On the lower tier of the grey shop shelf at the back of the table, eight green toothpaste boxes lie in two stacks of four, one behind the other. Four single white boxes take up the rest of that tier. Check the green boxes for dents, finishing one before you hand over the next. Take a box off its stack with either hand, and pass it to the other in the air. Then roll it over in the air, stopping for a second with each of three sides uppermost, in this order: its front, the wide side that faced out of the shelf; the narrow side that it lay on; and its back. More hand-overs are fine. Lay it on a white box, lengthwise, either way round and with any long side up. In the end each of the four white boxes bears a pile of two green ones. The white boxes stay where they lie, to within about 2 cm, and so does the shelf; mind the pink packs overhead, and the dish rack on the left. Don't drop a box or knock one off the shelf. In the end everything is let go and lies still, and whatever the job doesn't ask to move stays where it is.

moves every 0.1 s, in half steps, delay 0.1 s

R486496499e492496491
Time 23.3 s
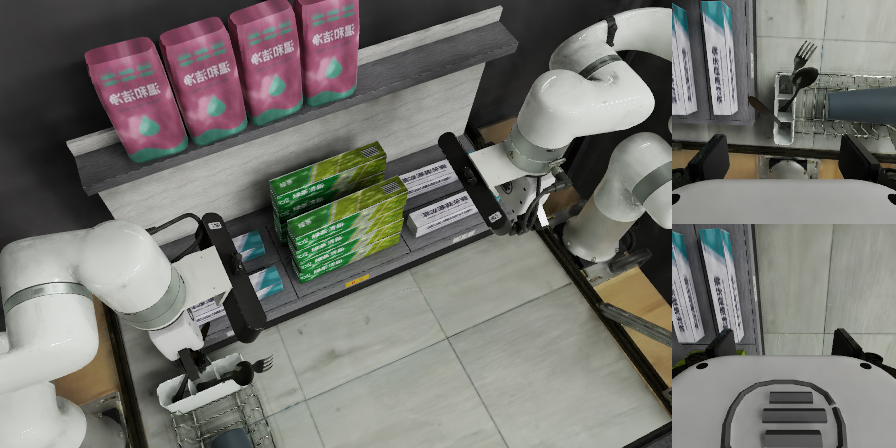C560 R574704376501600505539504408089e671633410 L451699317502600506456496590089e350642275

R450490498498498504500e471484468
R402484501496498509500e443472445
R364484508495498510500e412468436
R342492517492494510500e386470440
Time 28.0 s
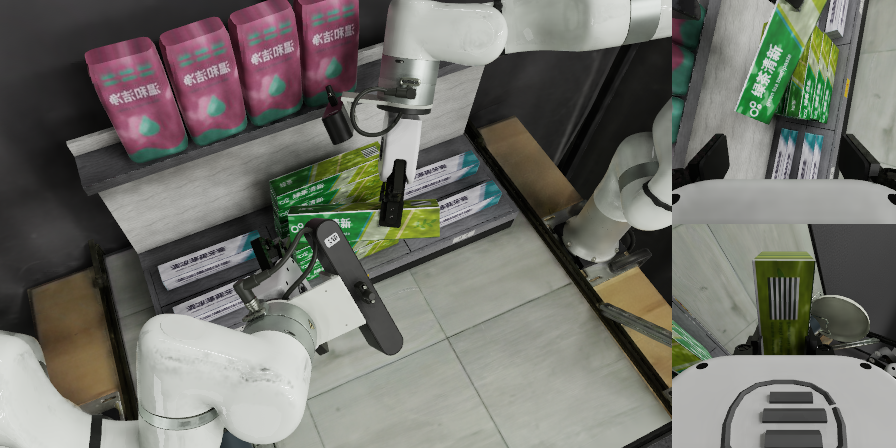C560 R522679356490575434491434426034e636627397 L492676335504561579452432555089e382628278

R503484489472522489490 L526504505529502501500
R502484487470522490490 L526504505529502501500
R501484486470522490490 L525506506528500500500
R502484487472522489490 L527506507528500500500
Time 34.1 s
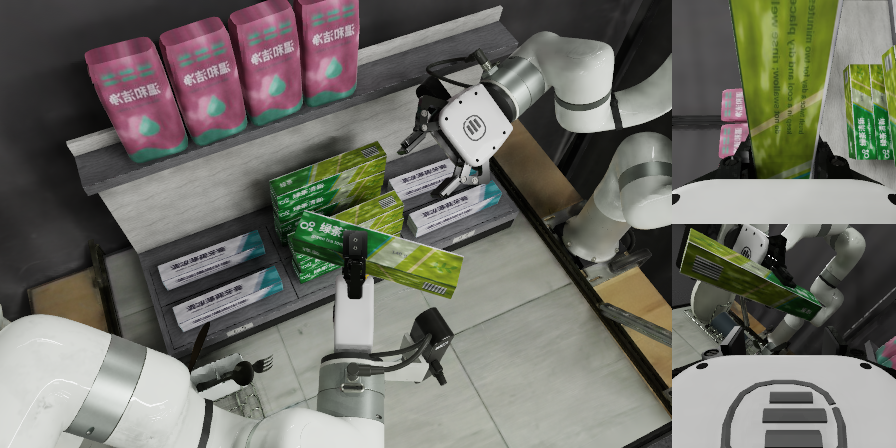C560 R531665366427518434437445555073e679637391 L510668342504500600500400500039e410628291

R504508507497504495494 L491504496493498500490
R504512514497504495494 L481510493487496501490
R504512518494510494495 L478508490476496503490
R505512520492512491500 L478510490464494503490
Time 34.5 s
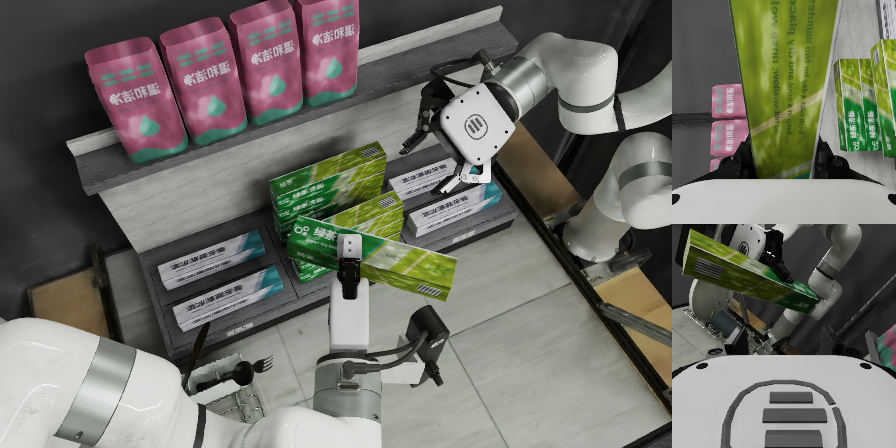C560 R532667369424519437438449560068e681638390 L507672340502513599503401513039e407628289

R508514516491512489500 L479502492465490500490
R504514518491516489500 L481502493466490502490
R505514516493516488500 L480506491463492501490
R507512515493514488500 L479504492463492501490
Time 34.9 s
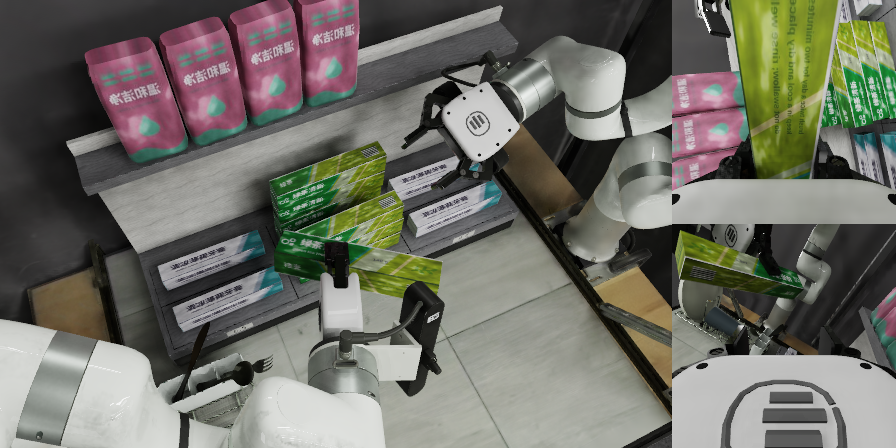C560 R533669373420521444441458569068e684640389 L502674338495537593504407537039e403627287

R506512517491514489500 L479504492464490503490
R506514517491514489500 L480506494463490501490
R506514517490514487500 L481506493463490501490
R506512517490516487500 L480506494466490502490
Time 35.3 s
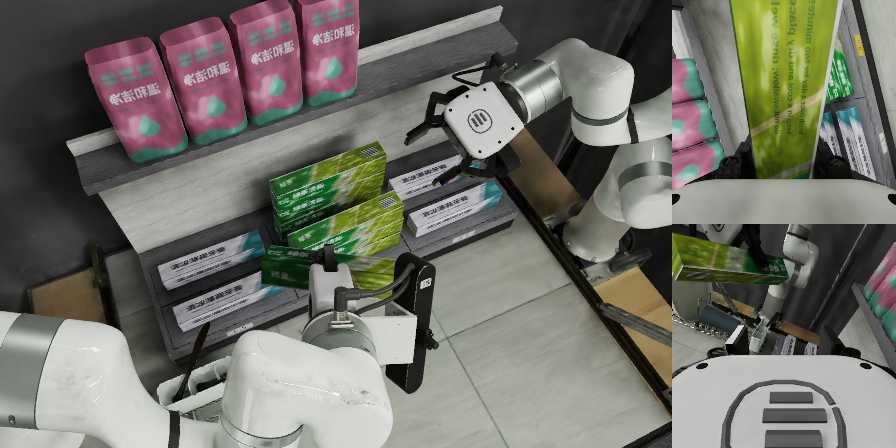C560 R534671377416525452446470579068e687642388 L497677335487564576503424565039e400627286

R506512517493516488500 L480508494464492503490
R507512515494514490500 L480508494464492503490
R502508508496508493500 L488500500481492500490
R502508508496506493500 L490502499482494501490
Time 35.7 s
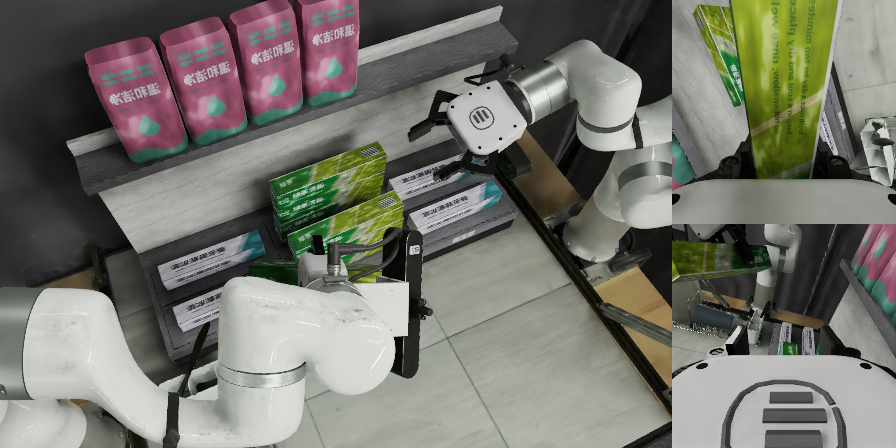C560 R534673380413528459453478585068e689644387 L494679333482578560501439580039e399627286

R503510512493510492500 L486510492473494502490
R505510511494510494500 L487506498478494502490
R503508510496508493500 L487504498480494503490
R503504512496508493500 L487504494479494501490
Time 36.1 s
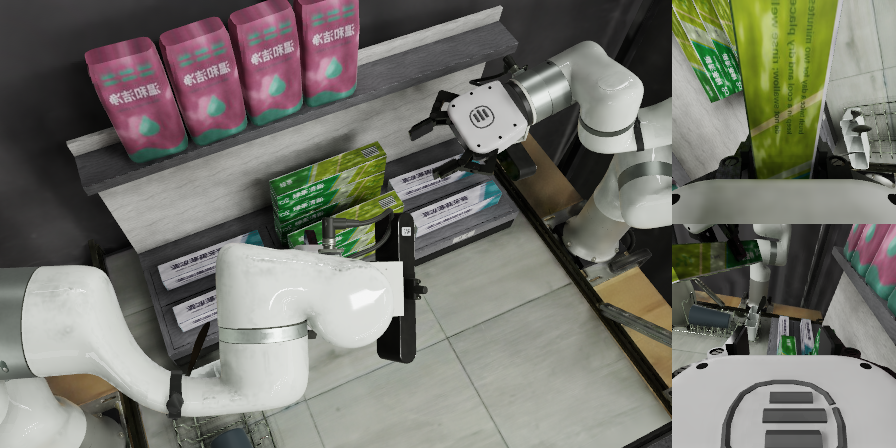C560 R535674383412531464458485590068e689645386 L491680331478587543499455589039e400627288

R505502511496508493500 L487500498479494501490
R503504510497506495500 L489500497485496502490
R504498514493510492500 L488494496476494503490
R504490518491514489500 L482488490464492503490
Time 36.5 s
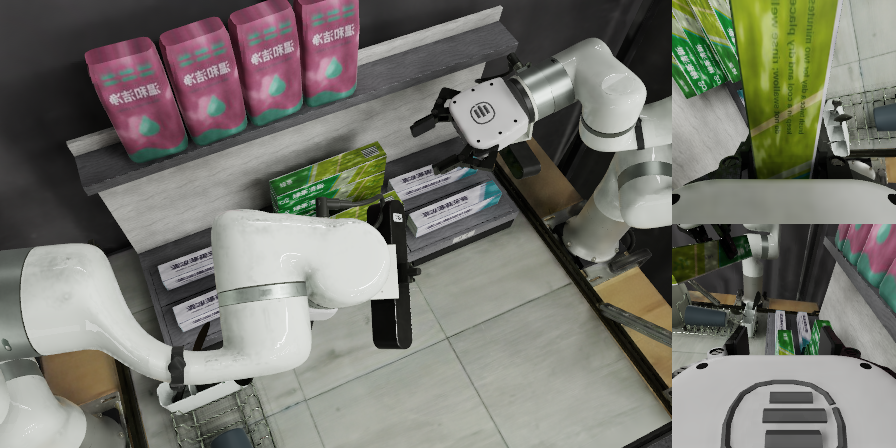C560 R536674386412535469464492593068e690646385 L487681328475593527496471596039e401627290

R505484520494514490500 L485480498464490503490
R505484520492512491500 L485482495464490503490
R505490511494508494500 L495490499471492502490
R502496503498506497500 L499496505480494503490
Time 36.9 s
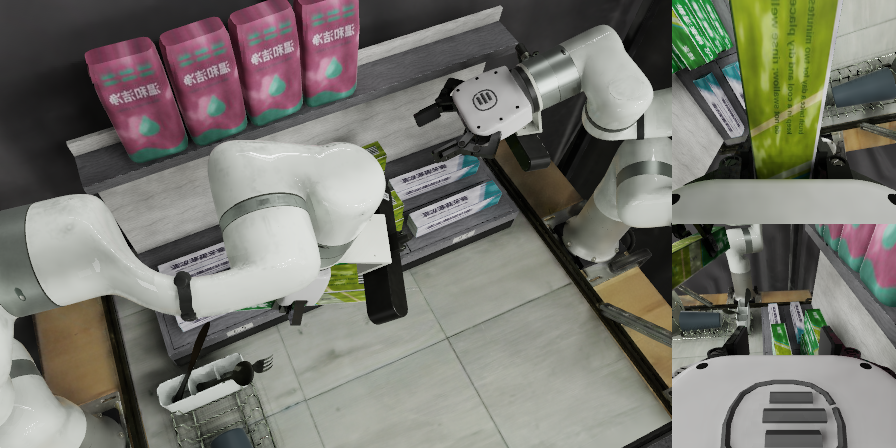C560 R537672389412539474472499596068e691648381 L484677327472596501490496599039e405627294

L501500502491498501490
hold
hold
hold
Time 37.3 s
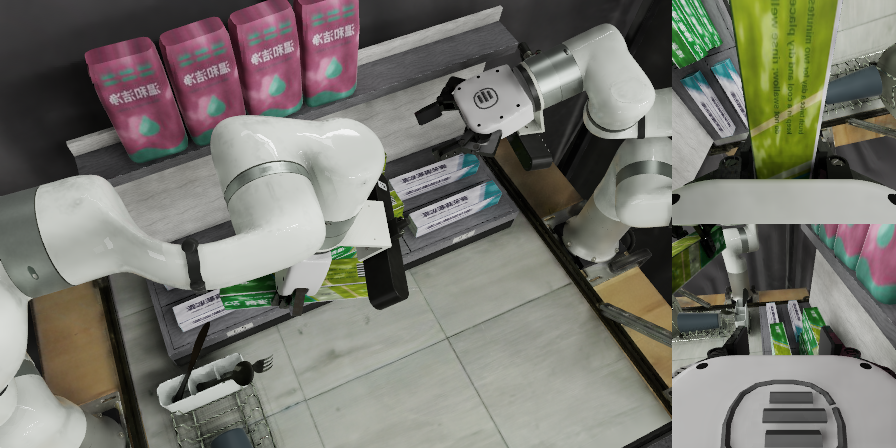C560 R537671389412540475473500596068e691648380 L484677328472596497489500599039e406627296

hold
R499508503e496498498
R498530513499500498500e491492496
R498556524500498496500e482486494
R499578533499498494500e474480492
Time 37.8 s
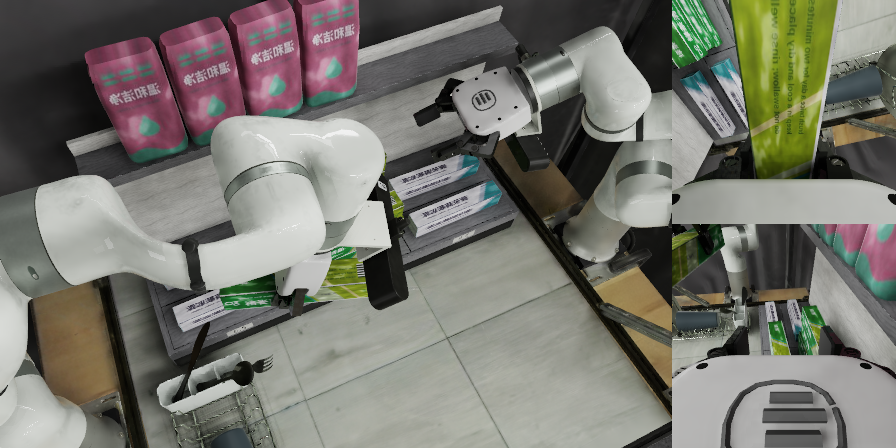C560 R536677391412540474472499596068e689647379 L484677327472596497489500599039e406627296

R501586539e470478493
R504588542e468478494
R508584540e469478495
R509572534497504499500e472482496
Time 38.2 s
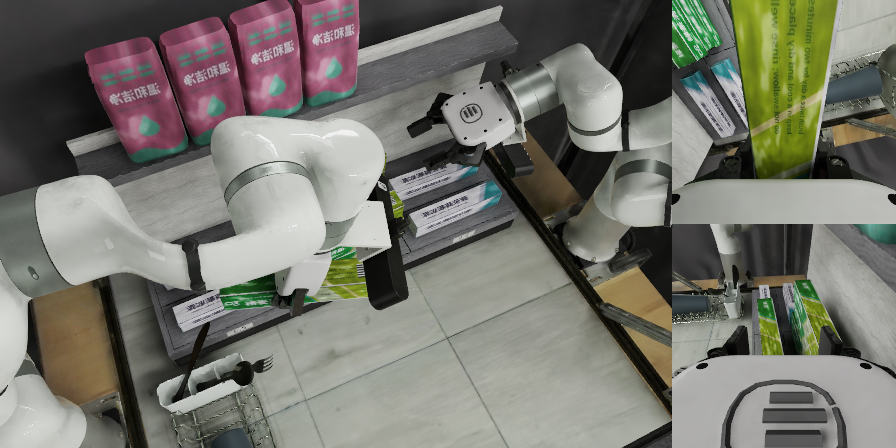C560 R537693399412541474471499596068e684643378 L484677327472596497489500599039e406627296

R509556527498506501500e478486499
R506536517e486492499
R502516508e493496500
R501504502
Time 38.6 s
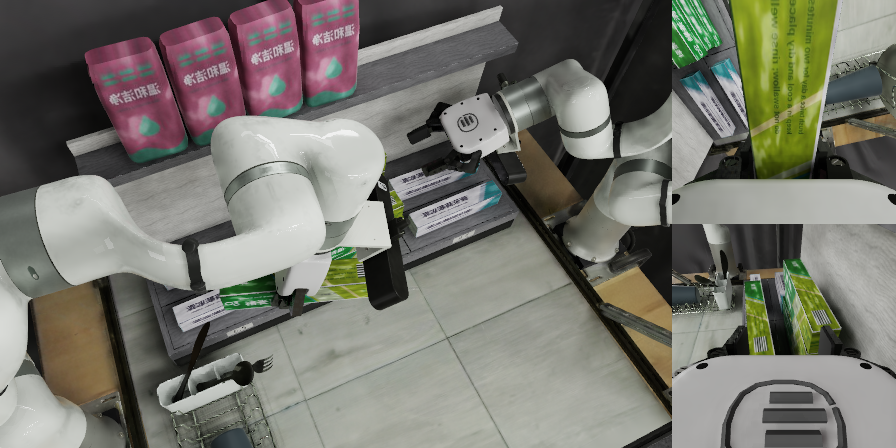C560 R538701403412540476474500596068e680641378 L484677327472596497489500599039e406628296

hold
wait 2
R494506509 L509498495491496496490
R487510517 L518496491479492492490
R483512522 L520494495471490487490
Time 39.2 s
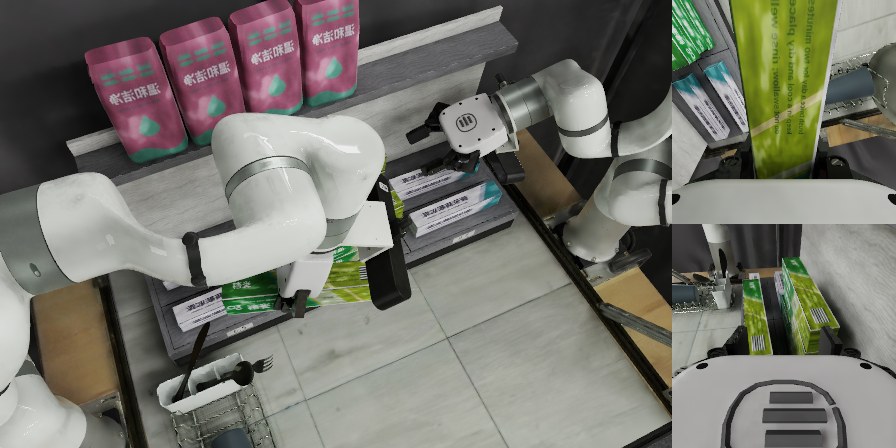C560 R537702404412540476473500596068e679639378 L486677326474596491488506599039e407628296

R482512520 L520494495470488485490
R482512520 L518492496470486485490
R482510520 L518494496467488485490
R482510520 L518494499467488485490
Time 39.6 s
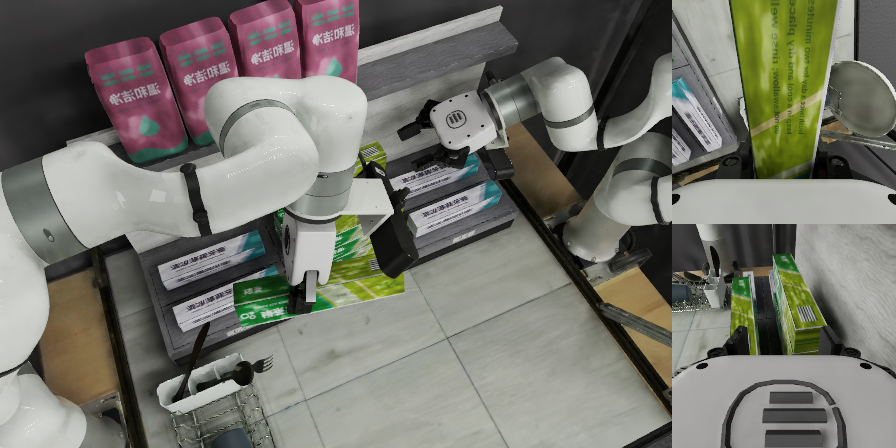C560 R533704409412540476473500596068e670635380 L491675323488592464482534592039e408628300

R482512520 L518496496467486487490
R481512519 L518496496467486487490
R479512515 L518496496468488486490
R476512507 L517496494468488486490
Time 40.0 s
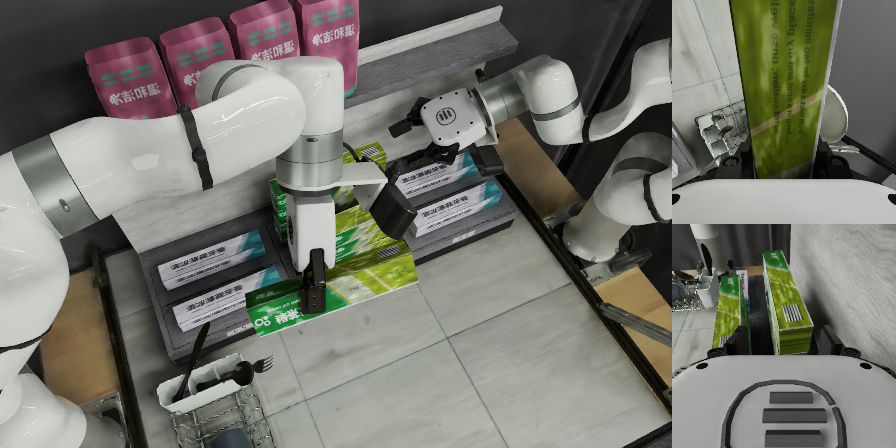C560 R529707412412540476474500596068e663631383 L496674321502581441479558579039e408629303

R473512502 L516498492466488486490
R475512497 L516498495467488487490
R475512494 L516498495467486487490
R474512492 L519498493467488487490
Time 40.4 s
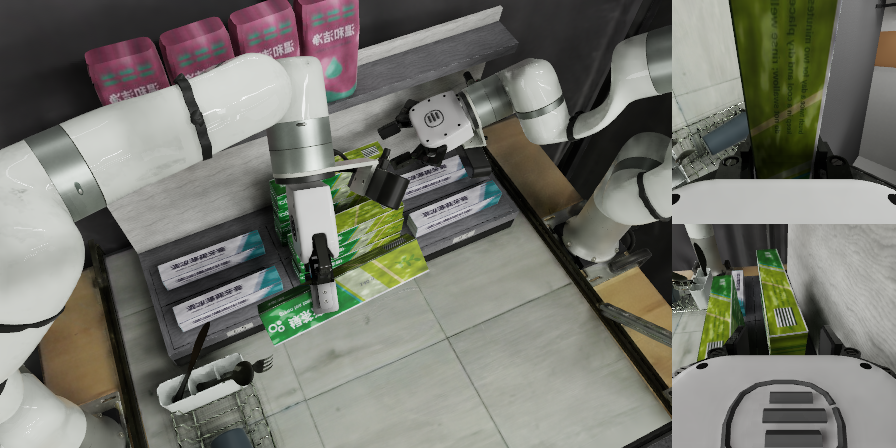C560 R524709412412540476474500597068e656629386 L500672318516562423482578560039e407629305

R473512493 L516500492467488487490
R473510493 L516498492466488486490
R474510492 L515498493467488487490
R474510492 L517498494467488487490
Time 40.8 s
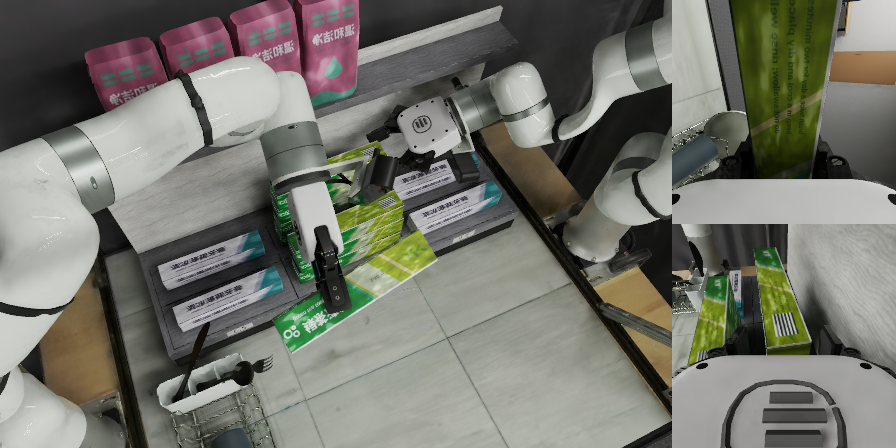C560 R519711411412540476474500597068e650627389 L505670316529539413487592537039e407629307

R474512492 L518498491467488487490
R485506495500500500460 L516500492465488489490
R496502498500500500460 L518498491464488487490
R498498501500500500469 L509502495469490488490
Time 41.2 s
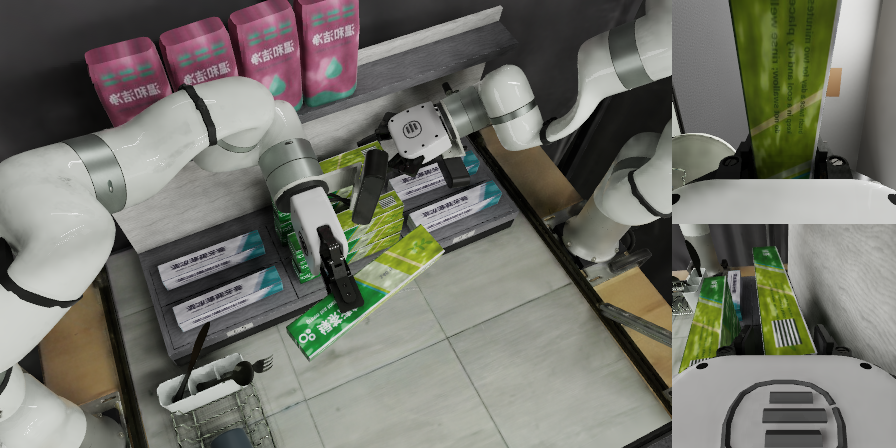C560 R516713410412540476474500596040e646627391 L509668314540511409496599511039e407630308

R498498501500500500486 L501504497476492491490
R500498500500500500490 L498504501486496497490
R500498500500500500491 L498504501
R501488497500500500491
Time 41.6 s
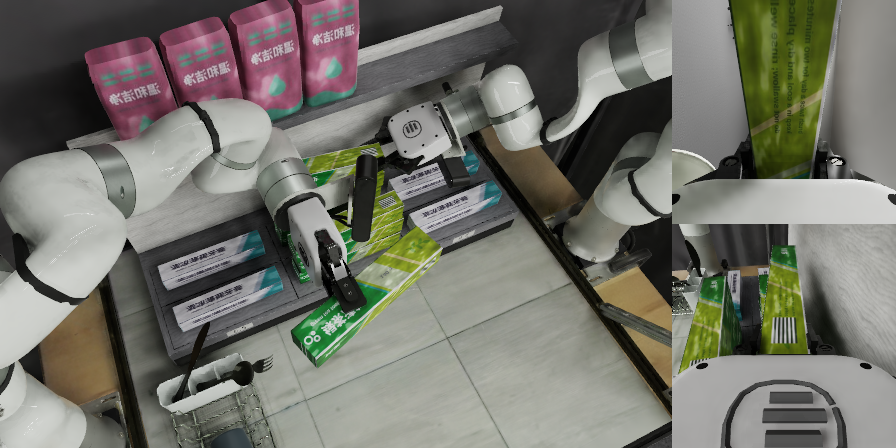C560 R516713410412540476474500596036e646627391 L510669314543500410500600500039e408630309

R502478496
R508476490
R516482488
R519486486
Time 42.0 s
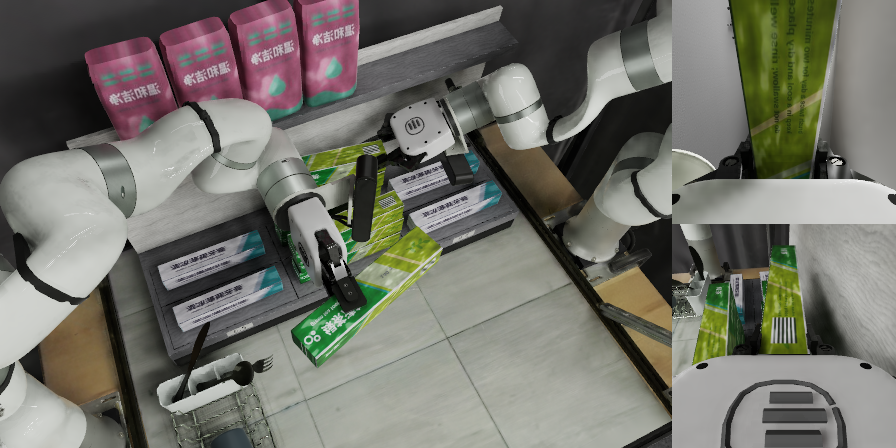C560 R517709409412540476474500597036e650627389 L510669314543500410500600500039e408630309

R520486483
R520488483
R518488484
R511492491
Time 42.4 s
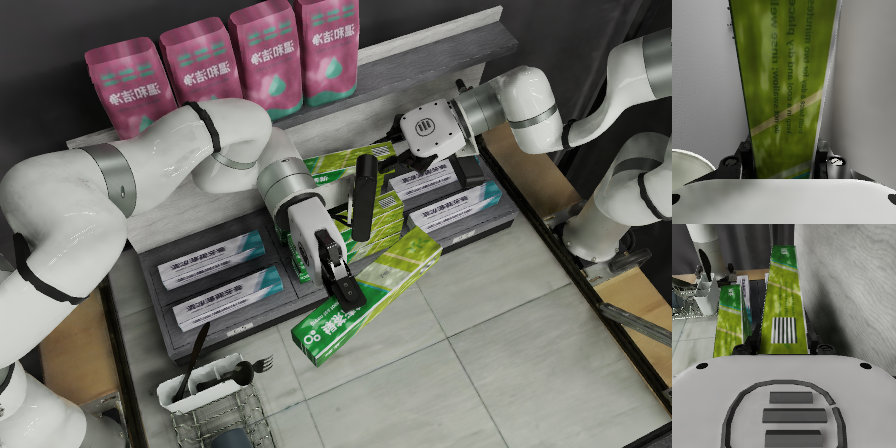C560 R521707406412540476474500597036e656629386 L510669314543500410500600500039e408630309

R510492489
R512494488
R512492488
R508496493
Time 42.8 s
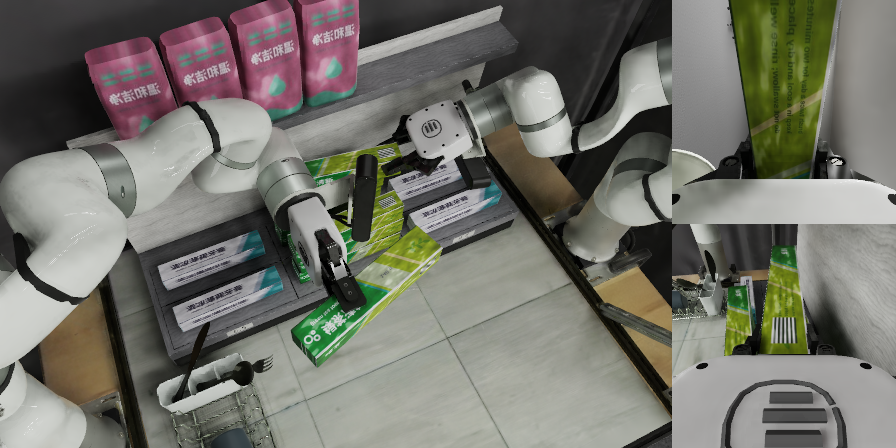C560 R524705403412540476474500597036e660630384 L510669314543500410500600500039e408630309

R503498498
R507500496 L494502501503500501490
R510500494 L488504503504500502490
R513500494 L488502503505500504490
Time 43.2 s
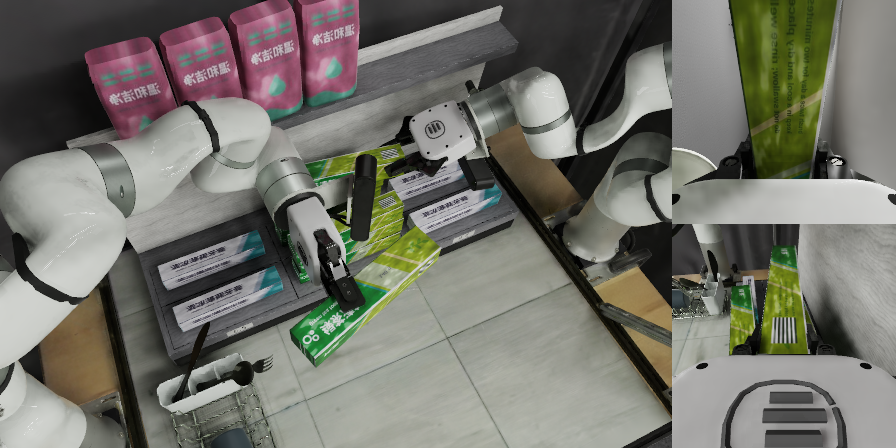C560 R525705403412540476474500597036e662631384 L509669314543501410499600501039e408630309

R511500495 L490502503
R507498496 L494502501
R505498497 L495504503510500508490
R505500497 L494504501518502515490
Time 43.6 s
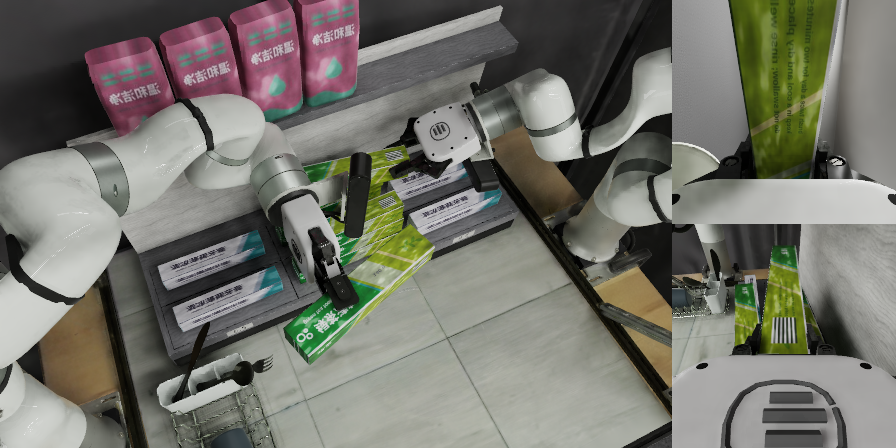C560 R527705402412540476474500597036e665632383 L507670315543505410496600504039e407629308

R506500499 L496496500524502516490
R504500500 L497498499525502518490
R503500498 L497498499525502518490
R503500498 L497498499525502518490
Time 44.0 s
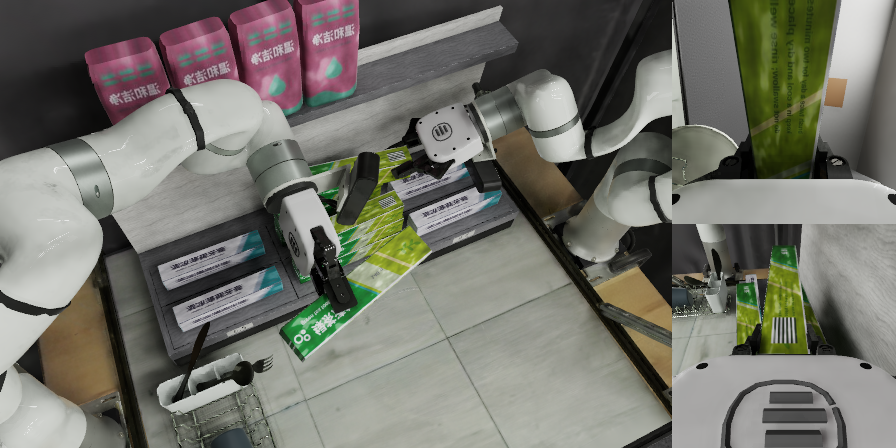C560 R527705401412540476474500597036e666632382 L506671316540525412482596520039e405628305

R505498497 L497498499524504516490
R505500497 L497498499524504516490
R505500497 L498498501525502518490
R506500499 L497496499525502518490
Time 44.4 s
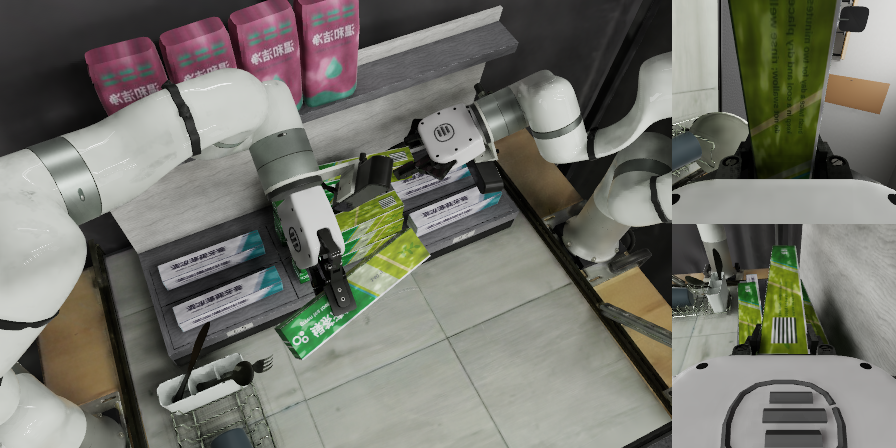C560 R528705401412540476474500597036e667633382 L504672316532548419467586538039e404628302

R504498500 L499496498524502516490
R503500498 L499498498524502516490
R503500498 L497498499525504518490
R505500497 L497498499523504519490
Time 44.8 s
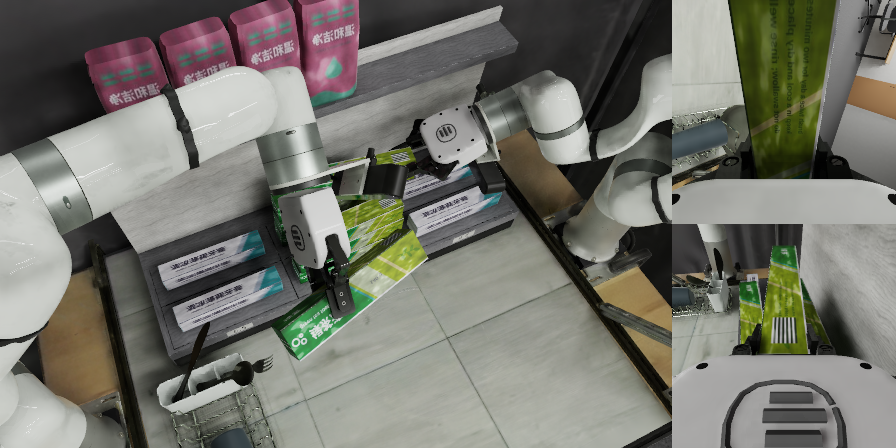C560 R529705401412540476474500597036e668633382 L503672317523566429456572553039e405628301

R505498497 L500498500522504517490
R505500497 L500498500525504518490
R503500498 L499498498525502518490
R504500500 L499496498522504517490
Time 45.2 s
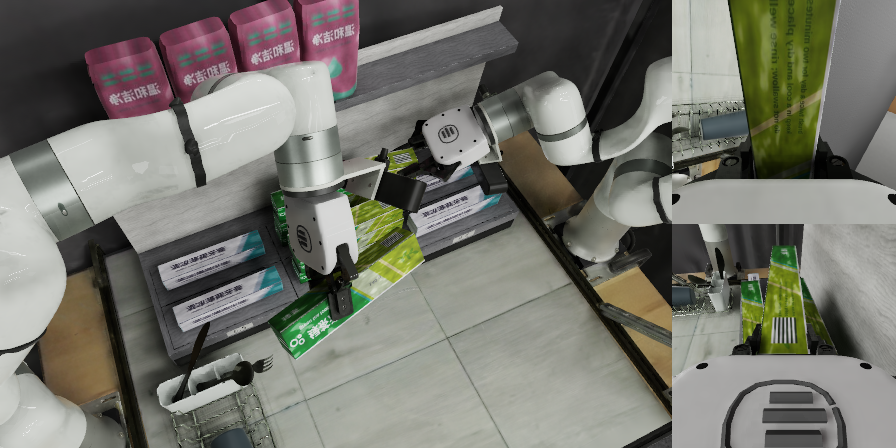C560 R530705400412540476474500597036e670634382 L502673318511580442447554565039e407628301

R505498497 L497498499521504515490
R505500497 L500498500520502514490
R503500498 L501498497514502512490
L501500497510502508490
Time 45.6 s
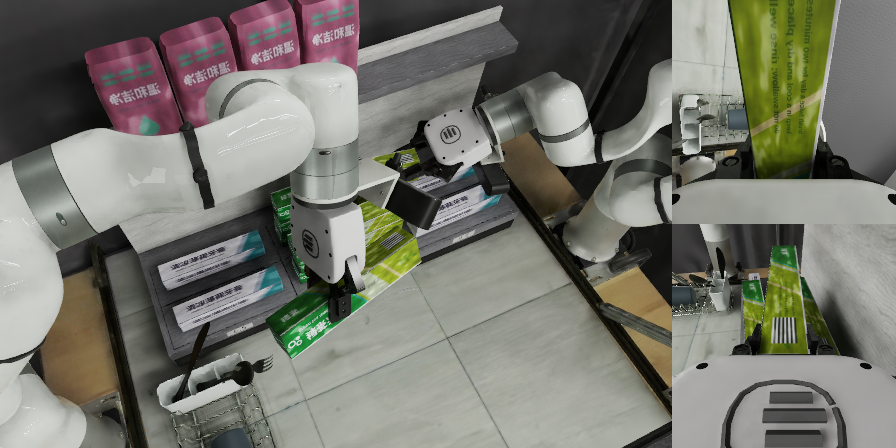C560 R531705400412540476474500597036e671634381 L501673318500588453442538572039e409629301

hold
hold
hold
hold
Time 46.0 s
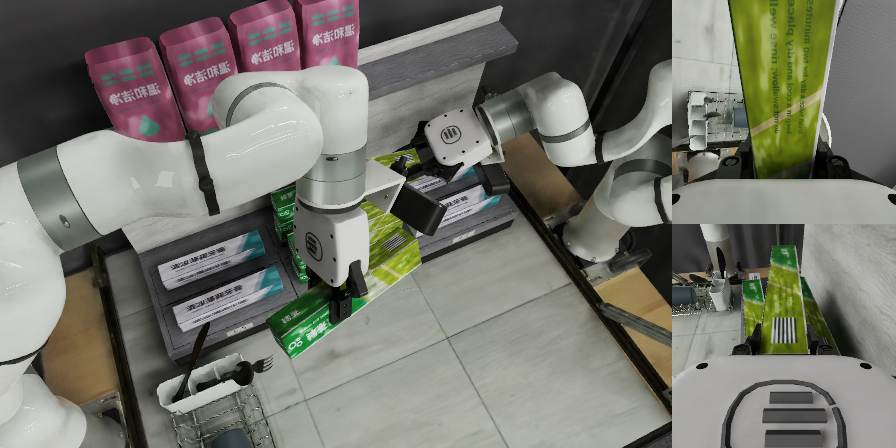C560 R531705400412540476474500597036e671634381 L501673318499589455442536573039e409629301

L496506505503500501490e498500497
L482524520509500504490e492496491
L461546544518498510490e482494483
L440564562525496515490e472492477
L417574576529496517490e462490472
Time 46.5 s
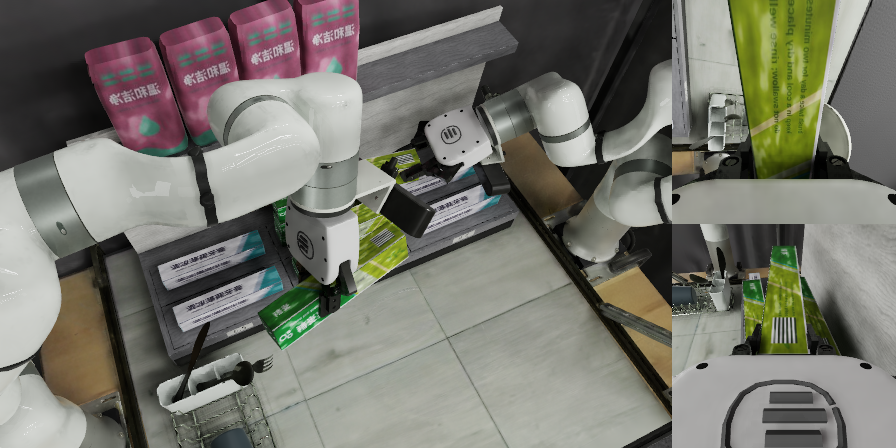C560 R531705400412540476474500597036e671634381 L494682327494594467440523577039e406628299

L394578583530498519490e451492469
L376580585530502519490e443492472
L365580582527506521490e436496476
L360580574522510521490e435498481
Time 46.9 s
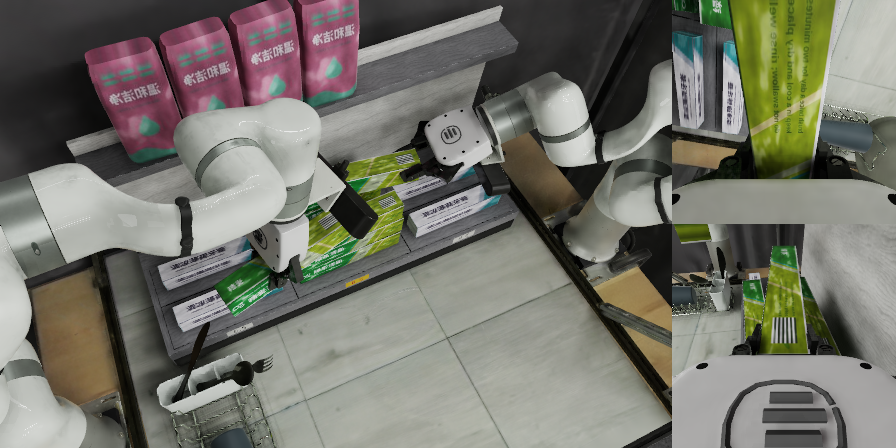C560 R531705400412540476474500597036e671634381 L471697345480598491441495581039e396627293

L364580561519514519490e435502486
L379576543512516516490e435504490
L396572528507516515490e442506498
L416564516505516511490e451508500
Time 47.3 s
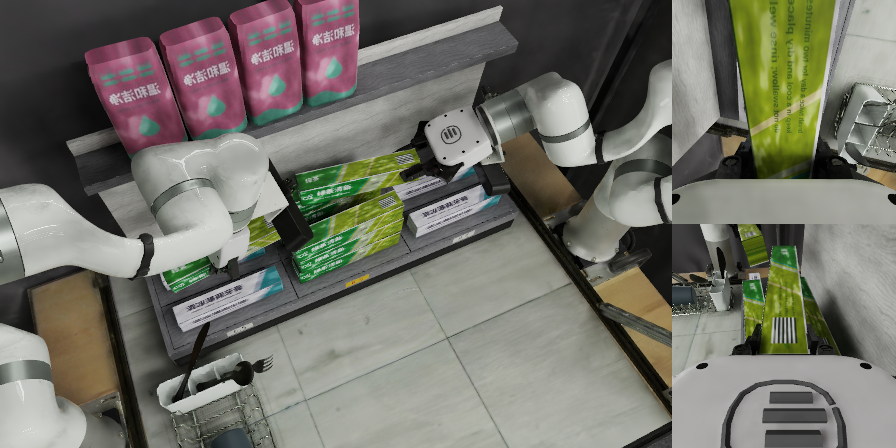C560 R531705400412540476474500597036e671634381 L446712357468594506454478586039e384627291

L442550505500514507490e462506500
L467532499498510504490e478504502
L486514499e491502501
L496504500
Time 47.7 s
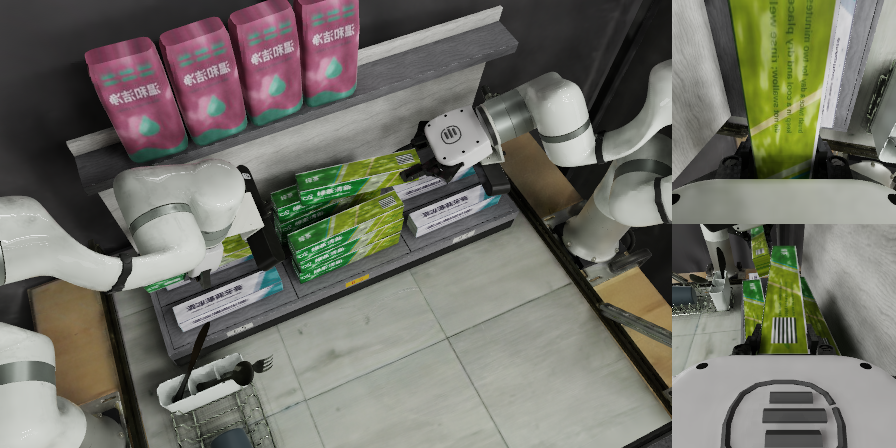C560 R531705400412540476474500597036e671634381 L438719358465593509461477589039e378628291

hold
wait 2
L497508507
L495516515
L493522519
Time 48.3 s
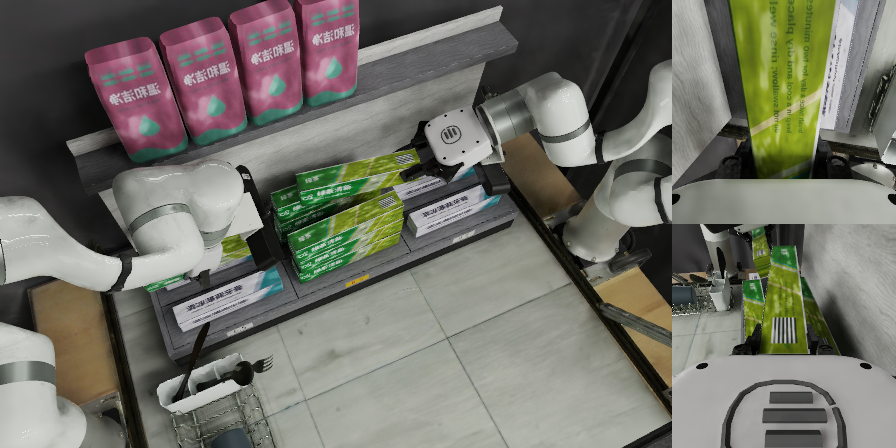C560 R531705400412540476474500597036e671634381 L438720359466593509461477589039e379628292

L493522519
L493522519
L493522519
L493522519
